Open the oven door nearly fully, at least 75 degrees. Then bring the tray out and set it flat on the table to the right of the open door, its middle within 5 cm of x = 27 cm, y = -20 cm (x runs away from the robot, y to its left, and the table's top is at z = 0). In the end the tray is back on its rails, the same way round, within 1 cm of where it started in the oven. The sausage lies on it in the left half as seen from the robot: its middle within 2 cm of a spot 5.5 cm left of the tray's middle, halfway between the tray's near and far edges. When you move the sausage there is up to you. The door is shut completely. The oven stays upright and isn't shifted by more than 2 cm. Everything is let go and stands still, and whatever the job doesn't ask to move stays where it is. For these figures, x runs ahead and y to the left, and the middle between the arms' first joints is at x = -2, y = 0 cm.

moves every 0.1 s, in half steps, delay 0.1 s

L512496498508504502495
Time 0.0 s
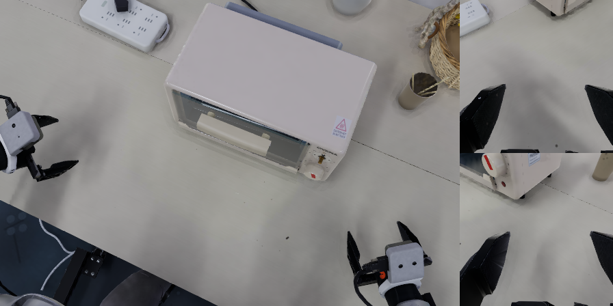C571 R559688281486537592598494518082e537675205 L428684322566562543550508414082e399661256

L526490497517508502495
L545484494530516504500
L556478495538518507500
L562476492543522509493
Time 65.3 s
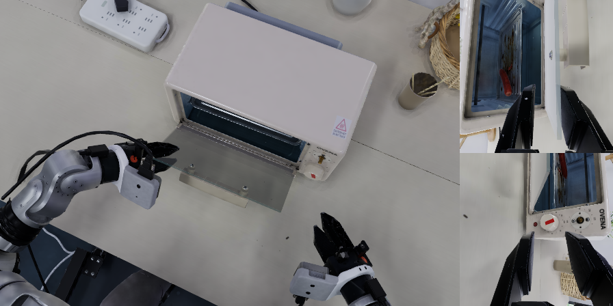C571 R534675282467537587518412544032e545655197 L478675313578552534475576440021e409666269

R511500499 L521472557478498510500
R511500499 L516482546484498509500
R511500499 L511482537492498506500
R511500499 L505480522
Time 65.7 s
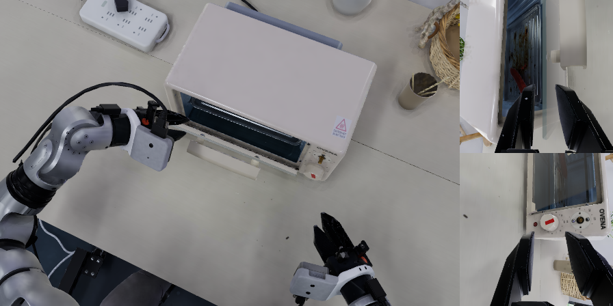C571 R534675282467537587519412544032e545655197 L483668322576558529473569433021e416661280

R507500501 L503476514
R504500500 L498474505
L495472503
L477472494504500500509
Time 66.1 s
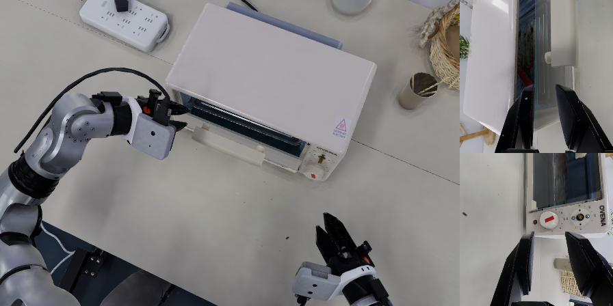C571 R535675282468537587520412544032e545655197 L483665324575560528472568432021e418658282

L463472490507500496509
L459472488509500495506
L471472488511502494500
L476472493512500496500
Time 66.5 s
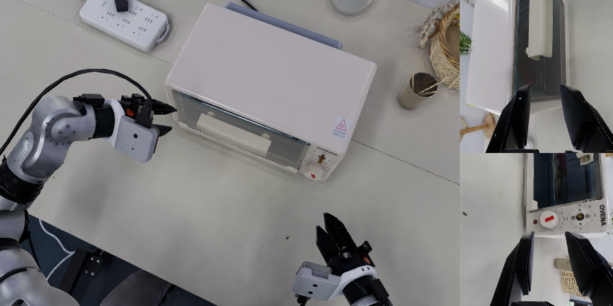C571 R535675282468537587520412544032e545655197 L477663322575559529473568432029e414658280

L479478495510500497500
L482480496508500498500
L485482497506502499500
L485484497506500499500
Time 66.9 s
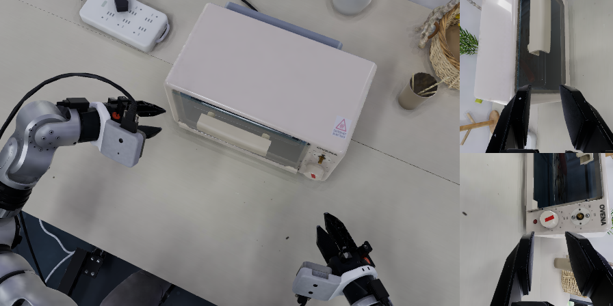C571 R535675282468537587520412544032e545655197 L473661321576557531474571434029e411658277

L485486497506500499500
L485488497506500499500
L490488499
L496490500
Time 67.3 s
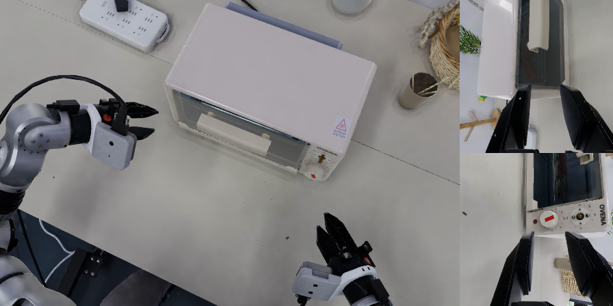C571 R535675282468537587520412544032e545655197 L471660320577556532474572435029e409658276

L498492501
L498494501
L499494503
L499496503
L499496503
L499496503
L499496503
L499496503
L499496503
hold
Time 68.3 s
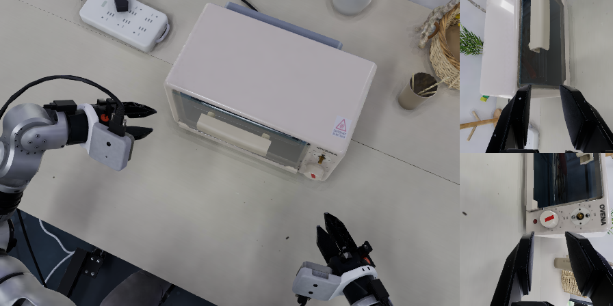C571 R535675282468537587520412544032e545655197 L470659320577555532474573436029e409658276

hold
hold
hold
hold
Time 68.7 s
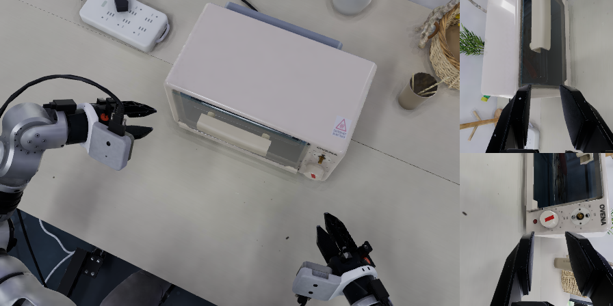C571 R535675282468537587520412544032e545655197 L470659320577555532474573437029e409657276

hold
hold
hold
hold
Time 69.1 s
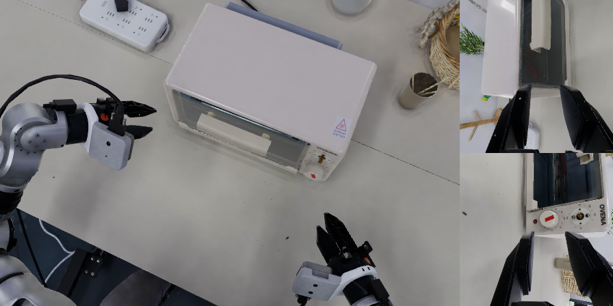C571 R535675282468537587520412544032e545655197 L470659320577555532474573437029e409657276

hold
hold
hold
hold
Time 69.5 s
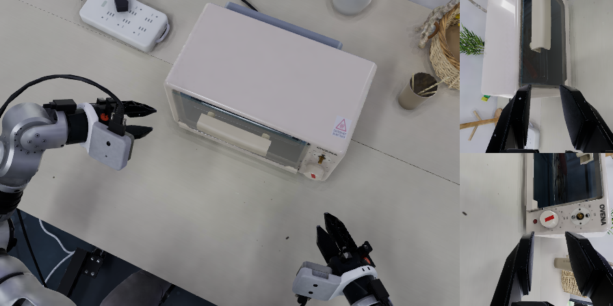C571 R535675282468537587520412544032e545655197 L470659320577555532474573437029e409657276

hold
hold
hold
hold
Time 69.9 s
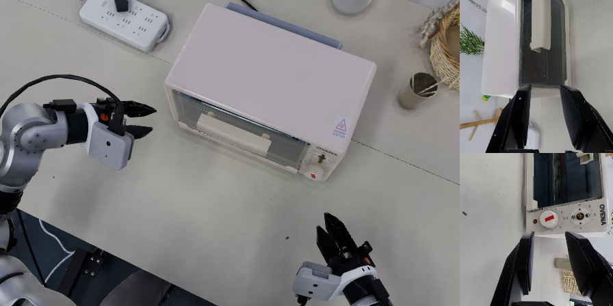C571 R535675282468537587520412544032e545655197 L470659320577555532474573437029e409657276

done
